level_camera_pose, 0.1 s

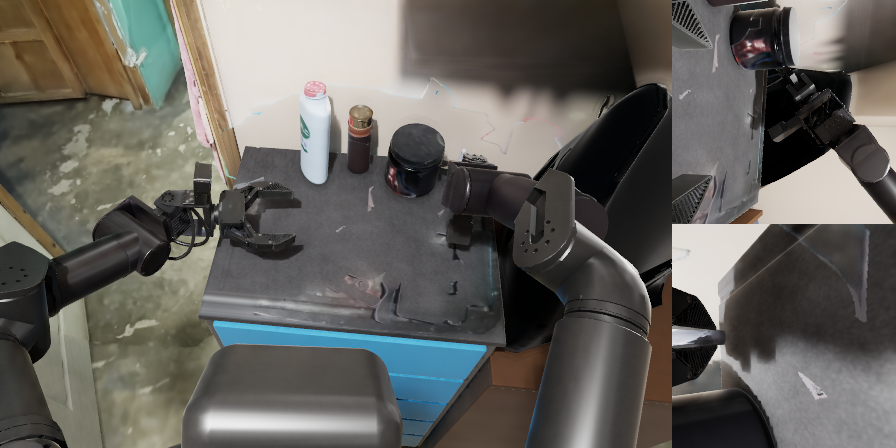R 285 830 733, 15 64 76, -98 -1 20, 13. L -69 776 557, 99 14 8, 8 0 -100, 103. Camera 867, 0 82 57, 100 0 0
R571708433515564576402499520013 L483694389599514508508500400103

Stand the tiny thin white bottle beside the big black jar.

R572710433515564575402499520000
